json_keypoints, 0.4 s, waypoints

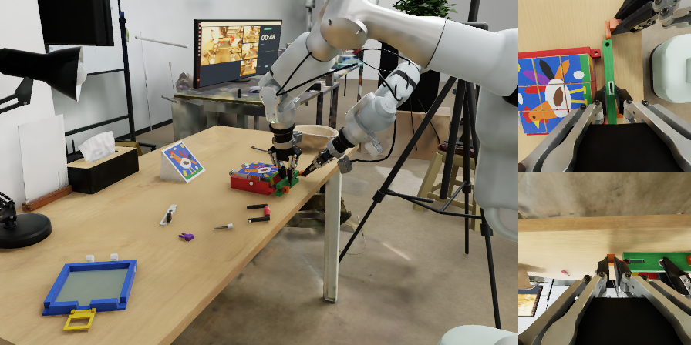R 533 -116 22, 70 -4 -71, 5 100 -1, 13. L 555 -17 24, 0 -24 -97, -100 5 -1, 14. Camera 121 1120 484, 40 -86 -33, -91 -42 0
{"right": {"points": [449.0, -111.5, 107.4, 532.5, -132.7, 22.2, 534.1, -100.0, 22.0]}, "left": {"points": [555.5, 12.4, 140.1, 538.1, -16.2, 23.6, 571.8, -17.8, 23.8]}}

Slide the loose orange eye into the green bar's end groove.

{"right": {"points": [448.9, -106.1, 106.8, 532.6, -120.8, 21.5, 533.6, -100.9, 21.4]}, "left": {"points": [555.6, 12.4, 140.1, 544.9, -16.5, 23.7, 564.9, -17.4, 23.8]}}
